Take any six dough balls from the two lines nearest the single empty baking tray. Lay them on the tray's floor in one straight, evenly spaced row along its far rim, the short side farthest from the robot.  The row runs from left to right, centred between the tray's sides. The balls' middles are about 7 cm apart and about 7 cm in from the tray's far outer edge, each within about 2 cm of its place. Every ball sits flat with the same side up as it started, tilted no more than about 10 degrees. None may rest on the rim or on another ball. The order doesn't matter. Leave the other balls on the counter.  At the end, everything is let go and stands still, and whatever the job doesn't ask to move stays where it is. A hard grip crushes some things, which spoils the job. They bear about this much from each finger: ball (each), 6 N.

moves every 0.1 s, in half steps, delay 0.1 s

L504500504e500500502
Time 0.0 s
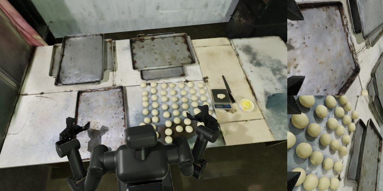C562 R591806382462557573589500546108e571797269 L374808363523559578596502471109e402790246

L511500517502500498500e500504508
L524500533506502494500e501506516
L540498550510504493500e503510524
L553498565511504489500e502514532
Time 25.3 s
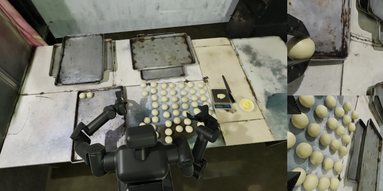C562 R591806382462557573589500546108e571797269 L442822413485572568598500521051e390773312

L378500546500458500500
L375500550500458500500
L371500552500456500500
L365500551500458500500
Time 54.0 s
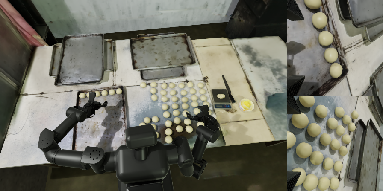C562 R591806382462557573589500546108e571797269 L402813409517569571597501477108e362737291

L457492442502484498500
L480496469500492498500
L495500488
L506500498
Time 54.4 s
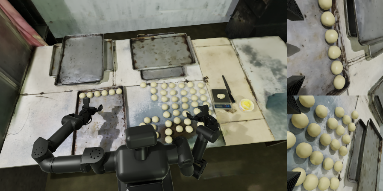C562 R591806382462557573589500546108e571797269 L391810397506567574600500492108e360733277

hold
hold
hold
hold
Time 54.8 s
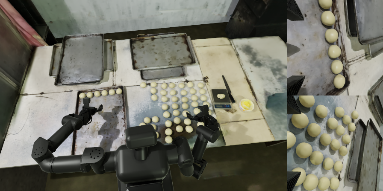C562 R591806382462557573589500546108e571797269 L391810397506567574600500492108e360733277

hold
hold
hold
hold
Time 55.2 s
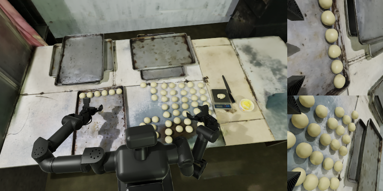C562 R591806382462557573589500546108e571797269 L392810397506567574600500492108e360733277

hold
hold
hold
hold
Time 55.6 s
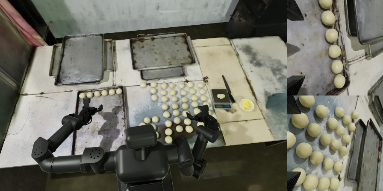C562 R591806382462557573589500546108e571797269 L392810397506567574600500492108e360733277

done
